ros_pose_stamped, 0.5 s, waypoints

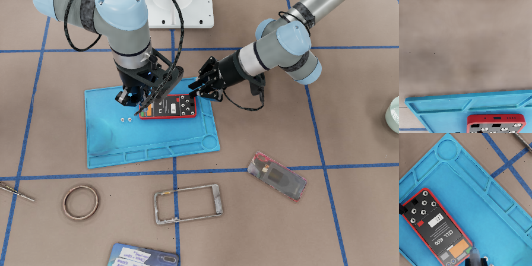R 449 -82 123, 0 0 -100, 77 -63 0, 15. L 373 50 37, -1 -72 -69, 100 0 0, 22. Camera 847 -4 805, -41 7 -91, 6 100 5
right_pose: {position: {x: 0.4489, y: -0.0820, z: 0.1226}, orientation: {x: 0.903, y: 0.429, z: -0.002, w: 0.002}}
right_gripper: {position: 0.0146}
left_pose: {position: {x: 0.3725, y: 0.0499, z: 0.0368}, orientation: {x: 0.652, y: 0.650, z: -0.279, w: 0.275}}
left_gripper: {position: 0.0220}

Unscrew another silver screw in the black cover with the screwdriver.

right_pose: {position: {x: 0.4305, y: 0.0456, z: 0.1064}, orientation: {x: 0.961, y: 0.275, z: -0.002, w: 0.002}}
right_gripper: {position: 0.0000}
left_pose: {position: {x: 0.3729, y: 0.0488, z: 0.0366}, orientation: {x: 0.652, y: 0.649, z: -0.278, w: 0.275}}
left_gripper: {position: 0.0219}
